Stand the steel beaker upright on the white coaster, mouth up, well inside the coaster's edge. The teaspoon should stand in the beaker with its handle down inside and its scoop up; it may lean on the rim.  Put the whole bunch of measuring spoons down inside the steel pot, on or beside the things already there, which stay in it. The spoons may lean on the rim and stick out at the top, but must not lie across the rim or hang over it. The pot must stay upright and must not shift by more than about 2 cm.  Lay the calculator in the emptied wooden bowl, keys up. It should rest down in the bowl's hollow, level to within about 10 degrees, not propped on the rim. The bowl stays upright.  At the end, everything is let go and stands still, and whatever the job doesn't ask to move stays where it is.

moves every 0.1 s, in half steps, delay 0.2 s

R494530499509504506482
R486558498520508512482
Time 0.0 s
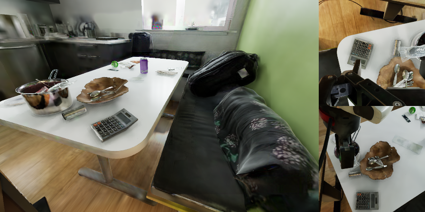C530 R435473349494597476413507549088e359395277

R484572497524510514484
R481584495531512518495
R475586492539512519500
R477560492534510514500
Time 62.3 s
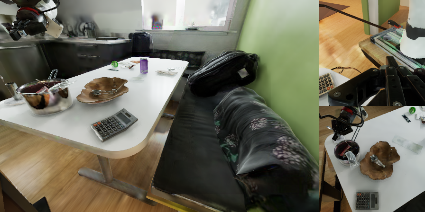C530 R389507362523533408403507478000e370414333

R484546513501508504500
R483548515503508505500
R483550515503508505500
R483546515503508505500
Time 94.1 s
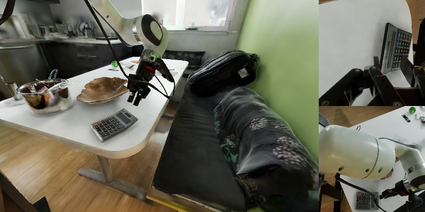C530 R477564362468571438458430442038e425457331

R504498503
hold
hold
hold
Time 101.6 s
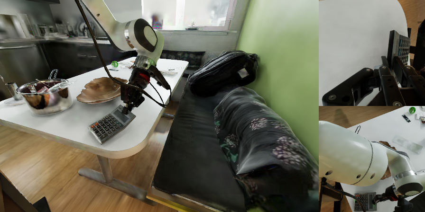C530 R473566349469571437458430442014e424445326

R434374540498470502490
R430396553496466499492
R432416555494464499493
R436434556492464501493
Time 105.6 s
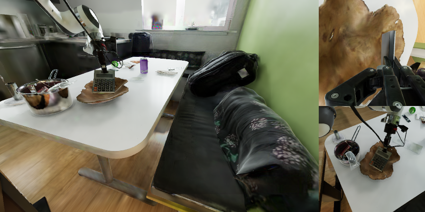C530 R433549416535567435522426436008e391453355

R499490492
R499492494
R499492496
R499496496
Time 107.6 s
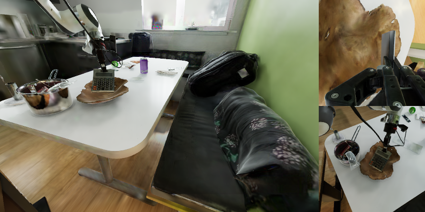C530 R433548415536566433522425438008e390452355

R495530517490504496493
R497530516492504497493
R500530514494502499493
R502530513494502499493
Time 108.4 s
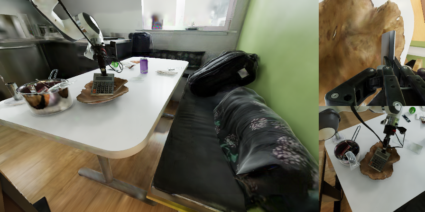C530 R432553416536561429519421441008e388462358

R501508508
R501508506
R503508509
R504504511
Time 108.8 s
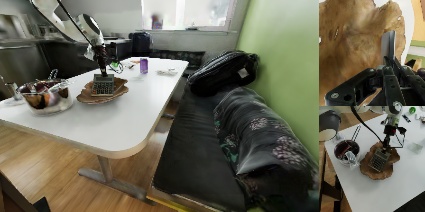C530 R432554416535561429519421442008e387465359

R504498511
R506498511
R507496507
R503498505
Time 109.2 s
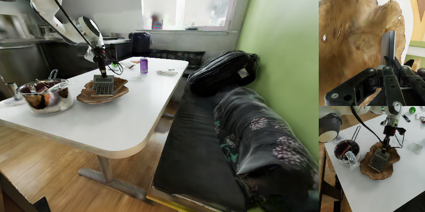C530 R431555416536559428518420443008e386468359

hold
hold
hold
hold
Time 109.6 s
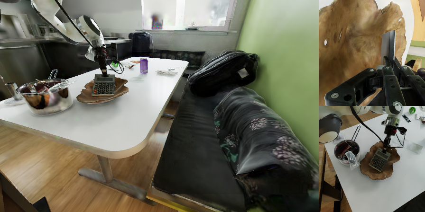C530 R432555417536560428518420442008e386469360

R498508502502500500521
R495512507502500500521
R494522511506500503520
R491530517508500503510
R491534519510500504500
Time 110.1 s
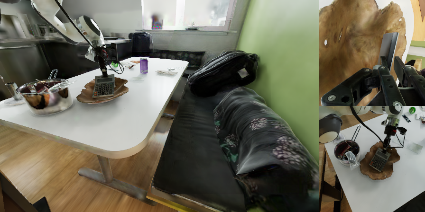C530 R432555417536560428518420442022e386469360

R489534518510500504500
R489532516510502504500
R490524512508502503500
R488522512508504503500
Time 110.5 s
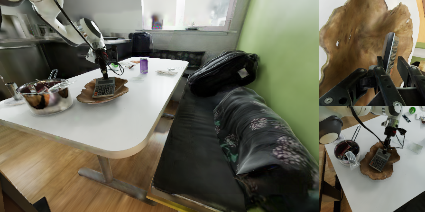C530 R432559419536562430520422441028e386471360

R488522512508504503500
R488526512510504504500
R488528512510504504500
R488522510508504503500
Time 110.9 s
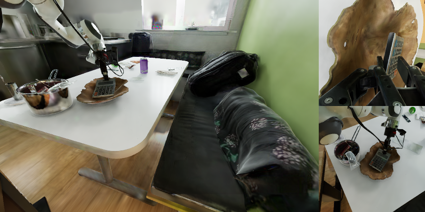C530 R432561420536563431521423440028e386472360

R487516506506506503500
R489512506506506503500
R489510506506506503500
R487510504506506503500
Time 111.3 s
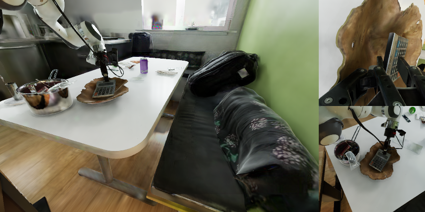C530 R432563420536564432521424439028e386473360

R487508504506506503500
R489508504506506503500
R491506503504504501500
R496504501
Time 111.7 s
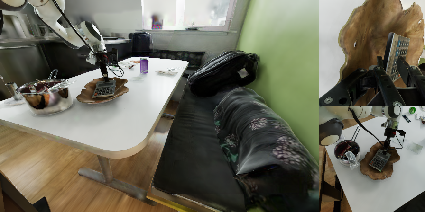C530 R431564421535565433521424438028e386473360

hold
hold
hold
hold
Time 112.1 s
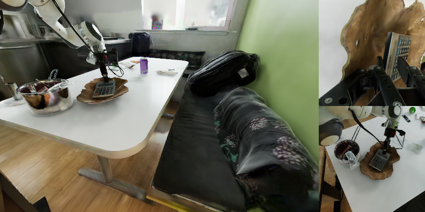C530 R431564421534566433520425437028e386473360

R495494507
R491486515
R485478526
R480470533
R477458537501500504500
R477452541507498507500
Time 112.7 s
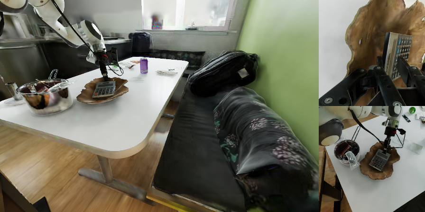C530 R430563424534567434520427435028e385474360

R482442535516498511500e515424492
R491446519514498511500e526402488
R494430513522498514500e547350472
R496414499526500517500
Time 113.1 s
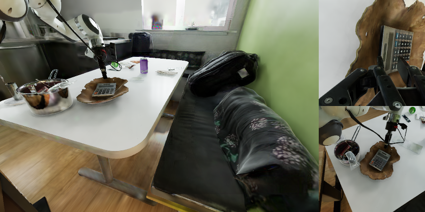C530 R426558430532572438522431431028e383476361

R494400487531500520500
R494390475530498517500
R494388462526498515500
R492422454515496507500
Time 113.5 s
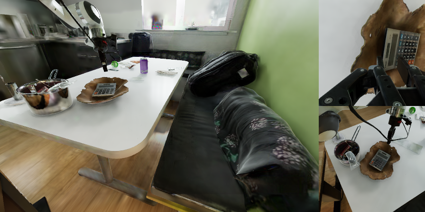C530 R426549437523584452528447420028e389460357

R490456454504496501500
R489486458
R489500468496496497500
R494502477
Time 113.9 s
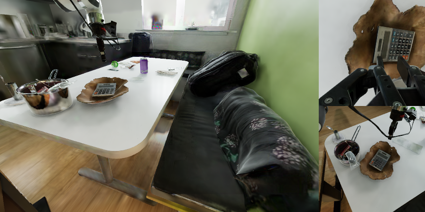C530 R426537435518590461530457415028e395442348

R499496480
R503492482
R502492486
R501494492
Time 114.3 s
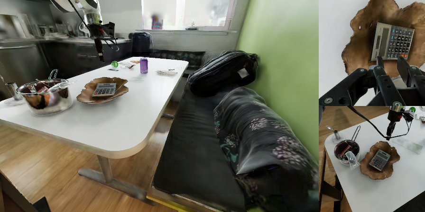C530 R425538433519590460531456416028e395440347

hold
hold
R501504504
R501504504
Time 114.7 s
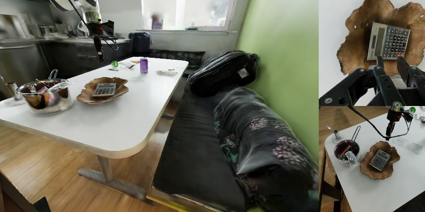C530 R425536431520589460531455416028e395437346

R499502506
R499502506
R499502506
R499502506
R499502506
R499502506
R501502504
R501502504
R502502502
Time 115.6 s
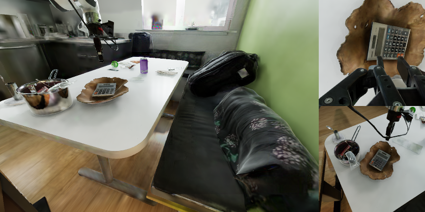C530 R425537431520589460531455416028e394437346

R502504502
R500504502
hold
hold
hold
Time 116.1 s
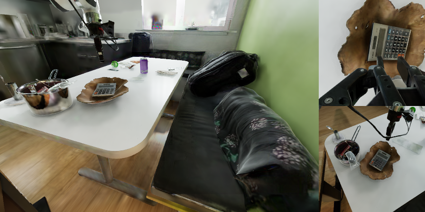C530 R425537432520590460531456416028e394438346

hold
hold
hold
R501498496
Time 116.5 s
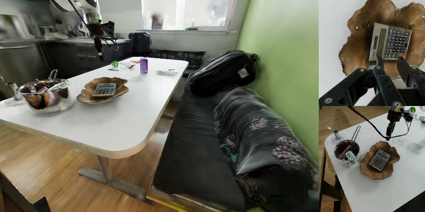C530 R425537432520590460531456416028e394438346

R501498496
R501498496
R501498496
R501498496
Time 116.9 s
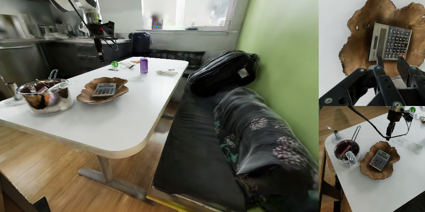C530 R425537432520590460531456416028e394438346

hold
hold
hold
hold
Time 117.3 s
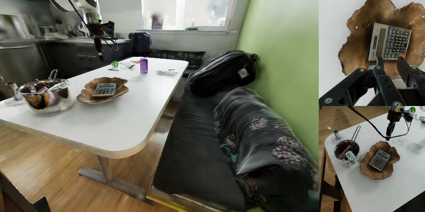C530 R425537432520589460531456416028e394438346

hold
hold
hold
hold
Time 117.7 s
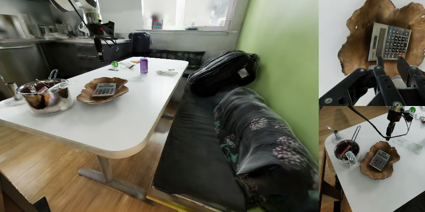C530 R425537432520589460531455416028e394438346

done
